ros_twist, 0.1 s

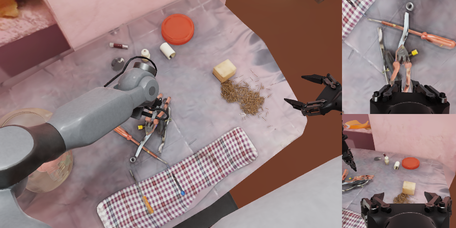R 301 -448 257, 75 33 -56, 40 -92 -1, 89. L 490 -77 85, 9 -11 -99, 70 71 -1, 22. Camera 124 30 1110, 29 -15 -95, -45 -89 0

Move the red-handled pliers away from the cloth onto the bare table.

right_twist: {linear: {x: 0.000, y: 0.000, z: 0.000}, angular: {x: 0.00, y: 0.00, z: 0.00}}
right_gripper: {position: 0.089}
left_twist: {linear: {x: -0.018, y: -0.004, z: -0.001}, angular: {x: 0.00, y: 0.03, z: 0.03}}
left_gripper: {position: 0.023}
